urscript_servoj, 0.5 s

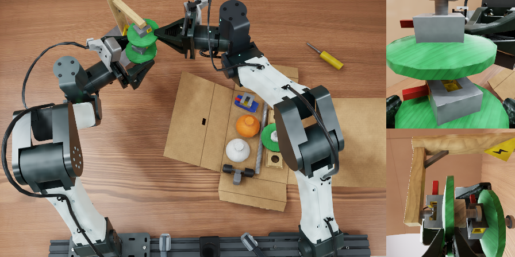R joints 24 131 95 33 -59 87, 484 111 222, 14 99 -1, -1 0 -100, 8. L joints 8 118 54 66 64 -3, 469 165 175, 57 -82 -1, -82 -57 1, 78. Camera 20 2 890, 32 4 -95, -1 -100 -5
servoj([0.4161, 2.2929, 1.6554, 0.5680, -1.0252, 1.5226]) # right
rq_move(233) # right
servoj([0.1315, 2.0660, 0.9366, 1.1567, 1.1231, -0.0575]) # left
rq_move(46) # left

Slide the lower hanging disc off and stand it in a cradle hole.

rq_move(255) # right
servoj([0.1782, 2.0590, 0.9322, 1.1493, 1.2379, -0.0452]) # left
rq_move(158) # left
